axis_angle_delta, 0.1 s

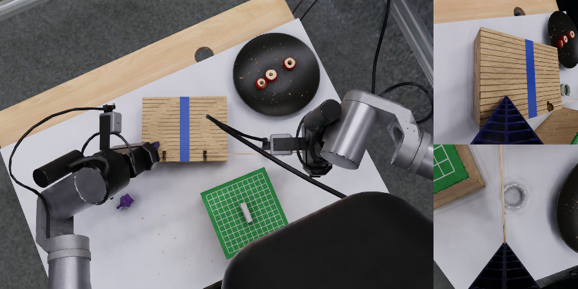R 234 -217 67, 7 16 -98, 91 -42 0, 1. L 391 75 69, 28 -60 -75, -36 -79 50, 0. Camera 171 29 1129, 15 -7 -99, -43 -90 0

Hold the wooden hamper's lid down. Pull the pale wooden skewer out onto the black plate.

right position: -0.6 -4.2 0.0; rotation: -0.20 -0.76 0.62 2.4; gripper: 0.0
left position: 0.1 0.0 1.3; rotation: 0.97 0.03 -0.22 0.3
